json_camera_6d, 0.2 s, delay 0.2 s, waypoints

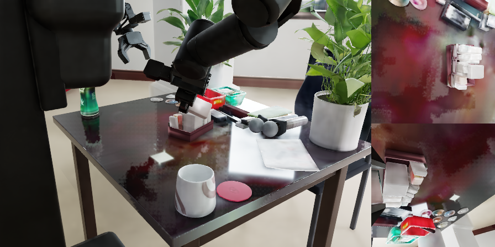R 6 -68 1022, -3 29 96, 36 -89 28, 47. L -181 -233 1277, 33 94 9, -62 29 -73, 106. Camera 475, 0 -93 -37
{"right": {"position": [0.006, -0.068, 1.022], "rotation": [-0.932, -0.355, 0.078, 0.362, -0.889, 0.282], "gripper": 0.047}, "left": {"position": [-0.181, -0.233, 1.277], "rotation": [0.716, -0.184, -0.673, -0.616, 0.286, -0.734], "gripper": 0.106}}

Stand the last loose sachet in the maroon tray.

{"right": {"position": [-0.006, -0.092, 1.039], "rotation": [-0.690, -0.697, 0.195, 0.701, -0.711, -0.060], "gripper": 0.042}, "left": {"position": [-0.181, -0.233, 1.278], "rotation": [0.716, -0.185, -0.673, -0.616, 0.286, -0.734], "gripper": 0.107}}
